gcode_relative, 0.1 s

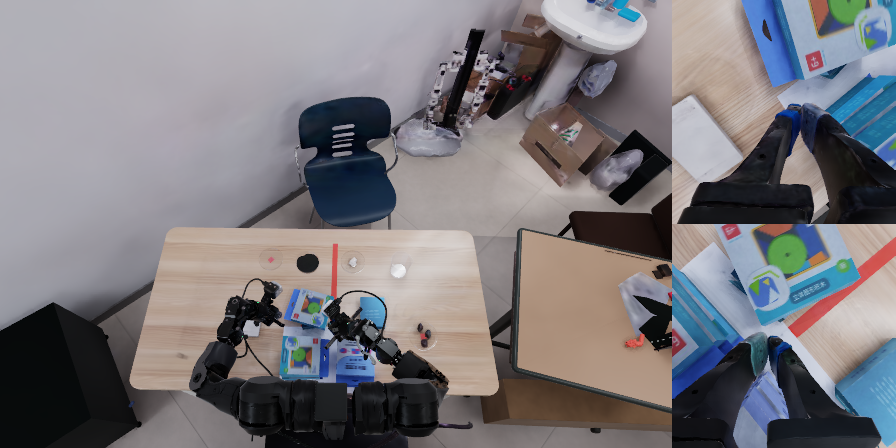R 273 25 114, 34 49 -80, 76 -64 -7, 0. L 302 194 111, 19 -44 -88, -56 -78 26, 0. Camera -87 3 1370, 50 1 -86, 1 -100 0

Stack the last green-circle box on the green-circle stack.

T1 G91 G1 X9.3 Y-4.9 Z-7.3 A0.2 B0.4 C-2.2 S0.0
T2 G91 G1 X13.5 Y-4.1 Z-5.9 A0.2 B-0.3 C-0.8 S0.0
